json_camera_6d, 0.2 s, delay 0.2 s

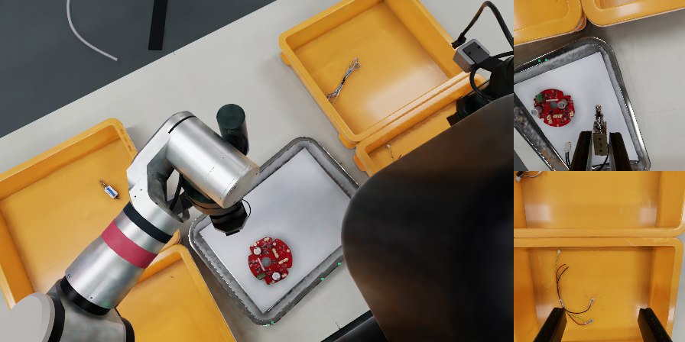R 395 -114 737, -4 12 99, 86 -49 10, 65. L -57 65 722, 3 34 94, -38 -87 32, 13. Camera 851, 0 -27 -96
{"right": {"position": [0.395, -0.114, 0.737], "rotation": [-0.501, -0.862, 0.079, 0.864, -0.494, 0.096], "gripper": 0.065}, "left": {"position": [-0.057, 0.065, 0.722], "rotation": [-0.925, 0.365, -0.103, -0.379, -0.868, 0.321], "gripper": 0.013}}

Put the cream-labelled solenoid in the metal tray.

{"right": {"position": [0.395, -0.114, 0.737], "rotation": [-0.501, -0.862, 0.079, 0.864, -0.494, 0.096], "gripper": 0.065}, "left": {"position": [0.006, 0.077, 0.796], "rotation": [-0.929, 0.355, -0.103, -0.369, -0.873, 0.319], "gripper": 0.000}}
